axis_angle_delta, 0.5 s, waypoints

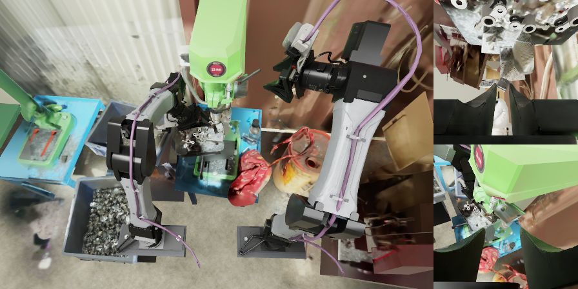R 329 -147 424, 54 79 -29, 84 -46 30, 52. L 407 31 102, 9 -45 -89, 99 16 2, 18. Camera -82 -18 831, 48 1 -88, 2 -100 0

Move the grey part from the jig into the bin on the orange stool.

right position: 0.1 0.0 -0.2; rotation: 0.15 0.97 -0.18 0.4; gripper: 5.2
left position: 0.0 7.2 1.0; rotation: 0.57 -0.56 -0.61 3.0; gripper: 0.0
